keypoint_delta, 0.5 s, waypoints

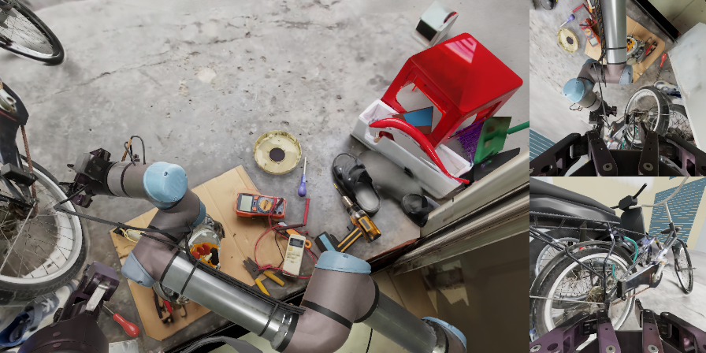R -461 664 311, -90 37 21, 20 -7 98, 41. L -236 419 31, -42 74 53, -53 27 -80, 57. Camera 1138, 0 91 42, 100 0 0

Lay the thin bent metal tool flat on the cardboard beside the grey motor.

R428614309491467538515470540 L500500500497501496502499504
